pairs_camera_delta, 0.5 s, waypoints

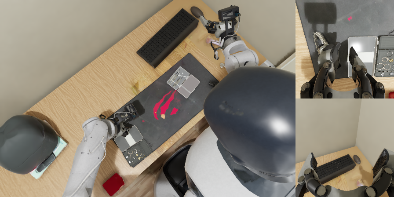R 267 -350 987, -33 -89 31, 95 -31 9, 121. L -92 126 1155, 42 -1 91, 55 80 -25, 17. Camera 1197, 0 -29 -96

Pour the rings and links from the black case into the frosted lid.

R: rotation rx=+0.1 ry=+0.0 rz=+0.0 | L: position x=+4 y=+8 z=-1 rotation rx=+0.3 ry=-0.3 rz=+0.1 grip=-1
